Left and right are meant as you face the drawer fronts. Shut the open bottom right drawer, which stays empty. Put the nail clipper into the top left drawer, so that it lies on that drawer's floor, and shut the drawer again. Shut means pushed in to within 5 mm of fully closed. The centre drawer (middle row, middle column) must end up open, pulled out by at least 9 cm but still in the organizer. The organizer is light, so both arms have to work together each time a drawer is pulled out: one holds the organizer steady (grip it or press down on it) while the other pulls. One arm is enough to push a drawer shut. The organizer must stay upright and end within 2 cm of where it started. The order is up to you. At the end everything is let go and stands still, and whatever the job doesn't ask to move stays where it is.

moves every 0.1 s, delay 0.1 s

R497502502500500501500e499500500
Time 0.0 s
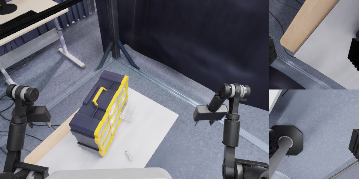C551 R595723372499600501600501507080e606704306 L383721365501600500600499506080e385703300

R490510507501499504500e496502499
R476518516502497509500e491503497
R462525521502497514500e486504497
R451529524503498518500e481505496
R438532526503500521500e477505495
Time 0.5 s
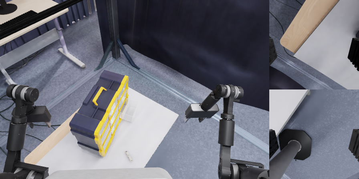C551 R578732383479597507597520512080e600705305 L383721365501600500600499506080e385703300

R431531527503502523500e476505494
R426529526503504526500e474505494
R426524523501508527500e473504493
R427522521499510526500e473503493
R433518519498512525500e474502494
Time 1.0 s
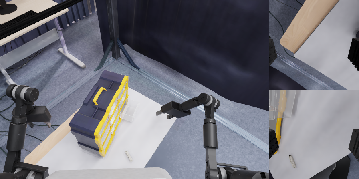C551 R538744397437576517578563504080e587707301 L383721365501600500600499506080e385703300

R441515516497513523500e476501493
R454515514496512518500e479501494
R464514510495511515500e483500496
R475510506495509511500e488500496
R487508502497505506500e494500498
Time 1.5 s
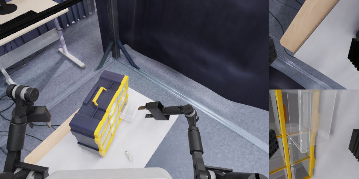C551 R513750405421554528552584485080e577707299 L383721365501600500600499506080e385703300

R497505499e499500499
R502504498
R503503499
R503503499
R503502498
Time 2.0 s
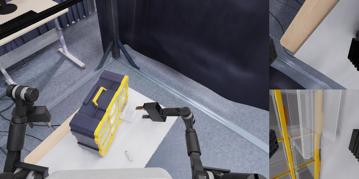C551 R512750405420552529549585483080e576707298 L383721365501600500600499506080e385703300

R503502498
R502502499
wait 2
L503498503e500499502
L512491511502501499500e498495508
L523482520505502498500e496489515
L533474527506503498500e494484522
L543468530507504497500e492478529
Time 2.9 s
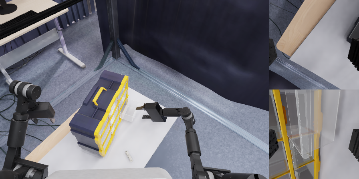C551 R512751405420552529550585483080e576708298 L392715373504600505600496504080e383698306

L550463528507505497500e491473532
L553461522505504497500e491468535
L555461515504504498500e491463536
L554462508502504499500e490459536
L549468499e491457534
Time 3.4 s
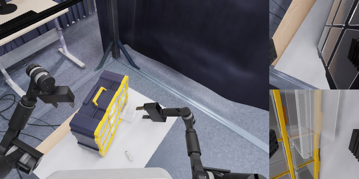C551 R512751405420552529550585483080e576708298 L419698383510599512599490497080e379685320

L542474492499500502500e491456530
L535479485497500503500e492455528
L527484482496498504500e493456524
L518490482495496505500e494460519
L511494483496496506500e495464515
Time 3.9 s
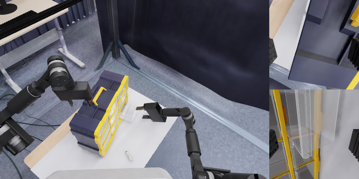C551 R512751405420552529550585483080e576708298 L440687376508600506600492500080e374663334

L506496485497496505500e495470512
L502497489497497504500e496478508
L499498495499498503500e499487504
Le500495502
hold
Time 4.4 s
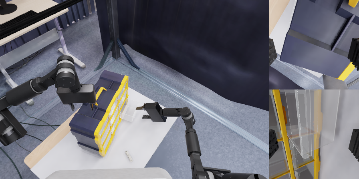C551 R512751405420552529550585483080e576708298 L443686370501600500600499506080e372652339

hold
hold
hold
R497505501500500500460 L500500500500500500460
R494508501500499500460 L500500500499500500460
R494509501499499500460 L500500500500500500460e512517496
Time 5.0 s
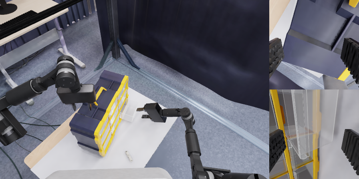C551 R511753404420553528550585483045e576707298 L443686370501600500600499506045e373652339

R494509502500500500460 L500500500500500500460e514521495
R493510502500500500467 L505502497499501499467
R492510501500499500487 L500501500500500500487
R491507502 L498499501
R491506503 Le513516495
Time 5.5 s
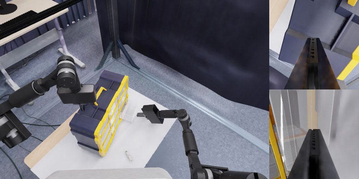C551 R508758405420553528550585483000e574706300 L443686370501600500600499506000e375656338

R489504503 Le514517495
R488502504 L503502498
R487500504
R488499504 L498499501
R488499504e501495507
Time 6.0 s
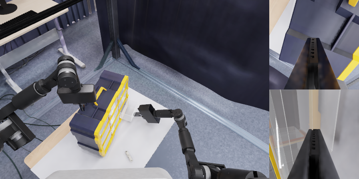C551 R503759407420553528550585483000e571704303 L443686370500600500600500507000e378659337

R487499504e501495508 Le509510496
R489500504 Le510511496
R489499505 L502501499
R488499505
R487499504
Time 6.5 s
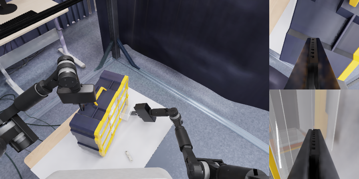C551 R496759409420553528550585483000e570701306 L443686370500600500600500507000e380662337

R488498504 L501502500
R488499504 L504504500
R488499504 L504505500
R488499504e500493510 L504505500e510509496
R488499505e501492510 L505505500e511510496
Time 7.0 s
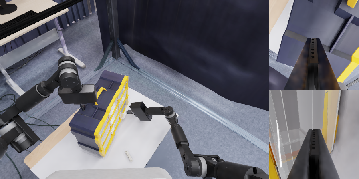C551 R489759411419552528550585483000e567698310 L444688370500600501600500506000e382663336

R489500504 L507506499
R490499504 L505505500
R492499503 L504505500
R493499502 L504505500
R493499502 L504505500
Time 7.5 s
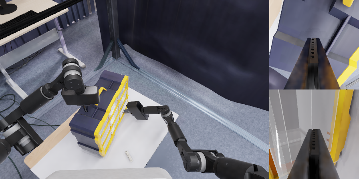C551 R485760412420553527550585483000e566695313 L447690371501600500600499507000e385666335

R496499501 L505505500e510509496
L505505500e511510495
R504498499e509503499 L506506498
R507497497e512506496 L504506499
R507499498 L502504500
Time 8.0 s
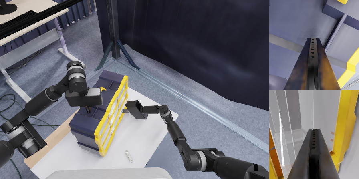C551 R485758413420552528550585484000e567695313 L449693371501600500600499507000e388668334

R506499498 L501503500
R507497497 L502504500
R507498497 L502504500e507507496
R505498497500500502516 L501504500e507508496
R504496497501500503516 L501504499
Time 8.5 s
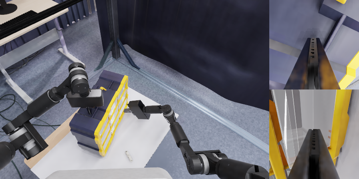C551 R488757411419552527549586484008e570697311 L450695371500600501600500506000e389670333

R504497497501500502507 L500503500
R503498497501500502500 L500503500
R503497498501500502517 L500503500
R503498498500500502517e507503497 L499503500
R502497498500500502505e507503498 L499503500
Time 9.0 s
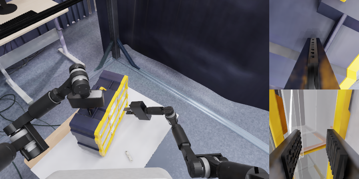C551 R490755410417548528545588485030e571699308 L451696371501600500600499506000e390671333

R502499498501500501500 L500503500e505506496
R502498498 L500502500e506506496
R502499498500500502500 L500502499
R501499499 L499502500
R501499499500500501517 L500502500
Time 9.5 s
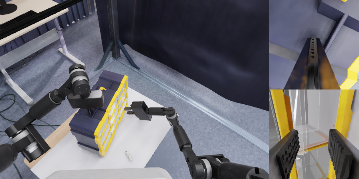C551 R490753409415545529543589486033e573701307 L450696371501600501600499506000e391672332

R501498499501500501517 L500502500
R502499499501500501505 L499503500
R501499498 L499504500
R501498499500500501500 L500504500
R501498499 L500504500
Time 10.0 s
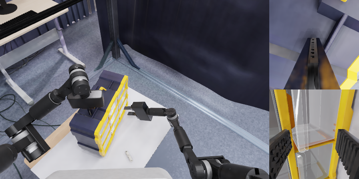C551 R491753409415543529541590487050e573701306 L450696371501600501600499506000e391672332

R502499499501500502500 L499505500
R502499499 L499505500
R501499499 L500506501
R501499498 L500506500
Re506501499 L500506500
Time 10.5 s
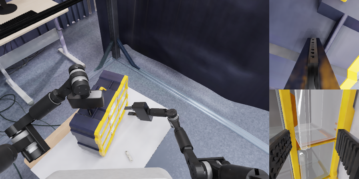C551 R492751408414541529539591487050e574702305 L450696371501600501600499506000e391672332

L499506501
L499506501
L500506500
L500506500
L500506501
L500506501
L499507500
L500507500
L500506501
L499506501
L500507501
L500507500e503506496
L499504500
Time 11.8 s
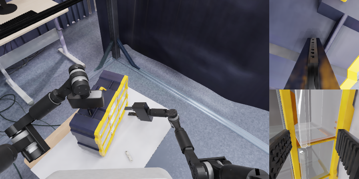C551 R492752408414541529539591487050e575703305 L450696371501600501600499506000e391672332

L500501500
hold
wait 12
R500498500501501501500e501501498
R501493500503502501500e505506492
R501486496505503501500e510511484
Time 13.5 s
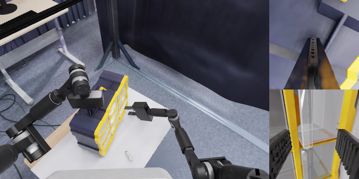C551 R492750408414539531538592488050e577704302 L450696371501600501600499506000e391673331

R498477489507503502500e515516475
R491468478508502504500e519518469
R483460464508501507500e523519463
R477454450507499509500e525518460
R472449438505498511500e525516459
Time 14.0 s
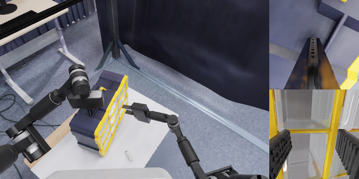C551 R486729395411524540526597499050e586712288 L450696371501600501600499506000e391673331

R472447429503496513500e524513459
R475449426501495514500e522510462
R480453431499495514500e520507467
R486465445499495510500e515504476
R493479466499497506500e509502485
